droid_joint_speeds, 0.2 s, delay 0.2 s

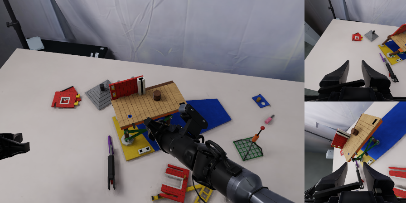R joints 43 88 -45 -53 0 117, 307 -16 181, 60 54 -59, -8 -69 -72, 43. L joints 26 42 -31 -18 44 24, 208 344 213, 69 10 -71, 15 -99 0, 35. Camera -16 -55 734, 60 10 -79, 16 -99 0

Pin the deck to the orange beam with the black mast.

[0.14, 0.32, -0.01, -0.15, -0.33, -0.02, 0.55, -0.01, -0.01, -0.01, 0.02, 0.01, -0.02, 0.64]
